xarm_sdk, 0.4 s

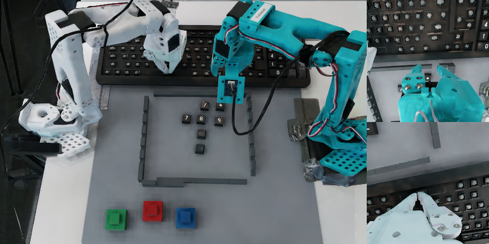R -147 -92 24, 0 0 -100, -15 -99 0, 0. L -121 31 58, -2 1 -100, 0 100 1, 25. Camera 228 -9 582, -42 -5 -91, -8 100 -1
right.set_servo_cartesian([-147.0, -91.9, 24.1, 180.0, 0.0, -8.6])
right.set_gripper_position(0)
left.set_servo_cartesian([-120.5, 31.1, 58.3, 179.5, -1.4, -179.9])
left.set_gripper_position(189)

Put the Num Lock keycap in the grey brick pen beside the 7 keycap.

left.set_servo_cartesian([-169.1, 74.9, 57.8, 179.0, -1.2, -178.7])
left.set_gripper_position(192)
